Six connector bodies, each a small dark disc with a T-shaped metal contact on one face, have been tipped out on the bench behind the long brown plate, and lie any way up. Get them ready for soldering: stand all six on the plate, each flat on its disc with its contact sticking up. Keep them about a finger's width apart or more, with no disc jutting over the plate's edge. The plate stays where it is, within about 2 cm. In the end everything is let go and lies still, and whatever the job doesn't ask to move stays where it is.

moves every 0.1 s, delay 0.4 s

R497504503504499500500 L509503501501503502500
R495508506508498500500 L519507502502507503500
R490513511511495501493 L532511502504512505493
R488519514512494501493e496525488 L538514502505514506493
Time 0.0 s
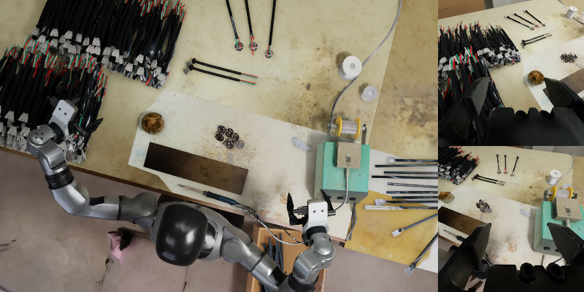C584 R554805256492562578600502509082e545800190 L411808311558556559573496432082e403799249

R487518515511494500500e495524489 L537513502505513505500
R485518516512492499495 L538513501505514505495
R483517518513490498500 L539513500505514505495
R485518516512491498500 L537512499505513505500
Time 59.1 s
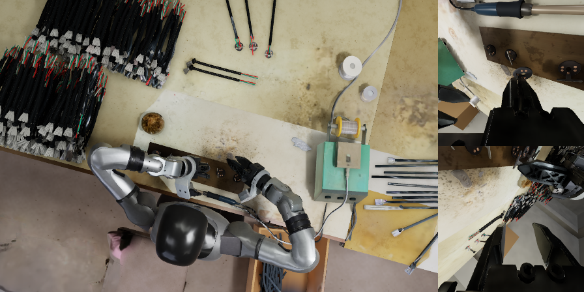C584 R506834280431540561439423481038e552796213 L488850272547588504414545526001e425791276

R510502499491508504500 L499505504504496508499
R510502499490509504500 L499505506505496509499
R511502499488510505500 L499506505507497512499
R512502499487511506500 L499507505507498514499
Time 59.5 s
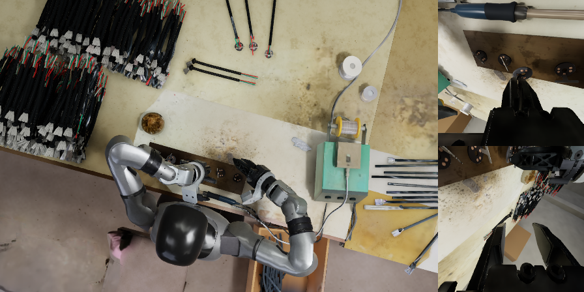C584 R510834279435543562443418498038e550793211 L489853271532594512408528528001e437788279

R510502500488511506500 L499505506507497513499
R508501500488512506500 L499503506507496512499
R506501501492508504500 L499501505505497508499
R504500501496505502500 L499500504503497503499
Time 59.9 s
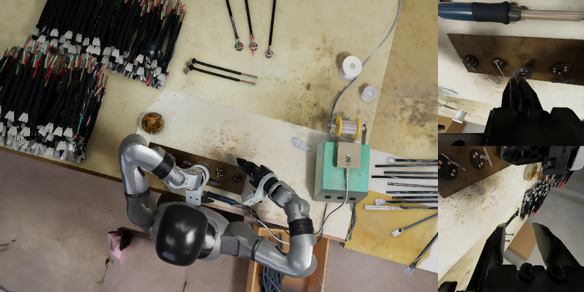C584 R513834278438548562448416513038e549792211 L489855271519597518405513529001e446786279

R503501501 L499500504
R503501500 L499500504
R503501500 L499500503
R503501500 L499500503
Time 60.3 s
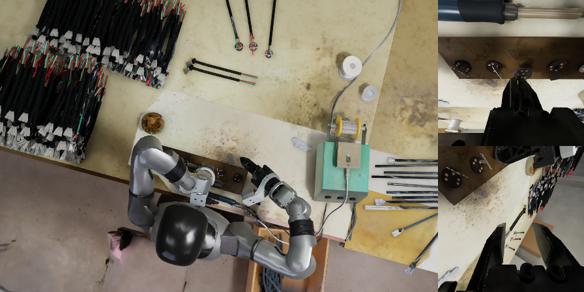C584 R514834278442551563454415527038e548791210 L488856271506597524404499528001e455786278

R503501500 L499500502
R503501501 L500500502
R502501501
hold
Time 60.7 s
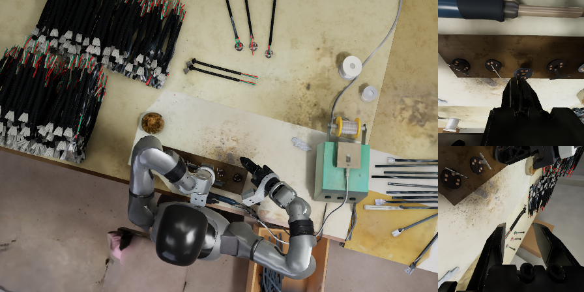C584 R514834278442552563454415527038e548791210 L488856272506597525404499527001e455786278

hold
hold
L499505499
L498510498
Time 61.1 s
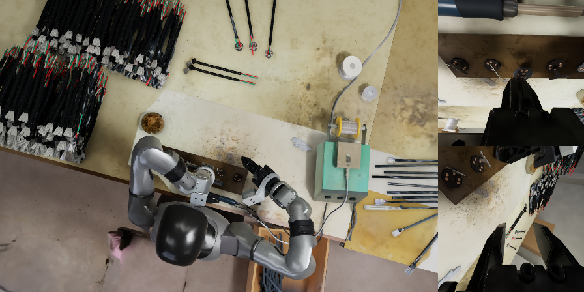C584 R515834278443552563455415528038e548790210 L488856272505597525403499526001e455786278

L498511498
L499509499
L500506499
L499505498
L499504498
L499503498
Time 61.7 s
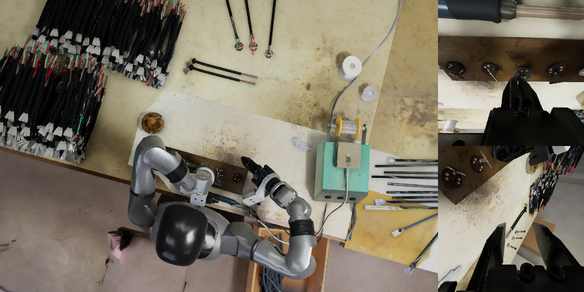C584 R515835278443552563455415528038e548790210 L488859272505596526403498525001e456787278

L500502498499501501514
L500502498499501501513
L500502498499501500509
hold
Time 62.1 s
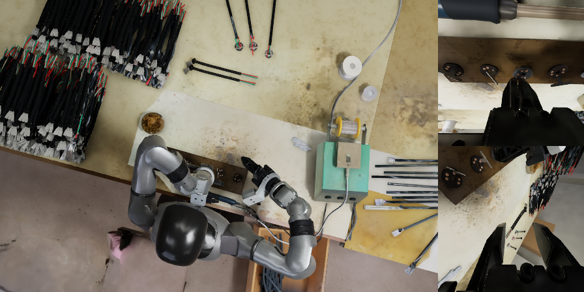C584 R515835278443552563455415528038e548791210 L488860272505596526403498525001e457788279

hold
hold
L499496500
L499493499
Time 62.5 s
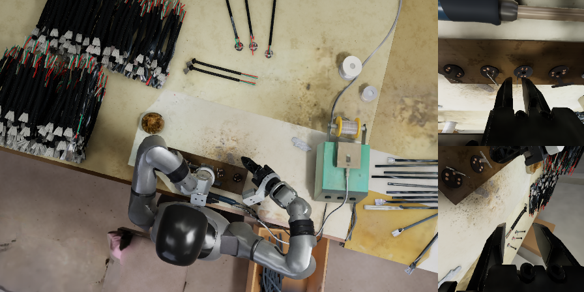C584 R515835278443552563455415528038e548791210 L488860272505597526403498526013e458788279

L498481499
L498472498
L496464501499500501516
L496463502499501501516
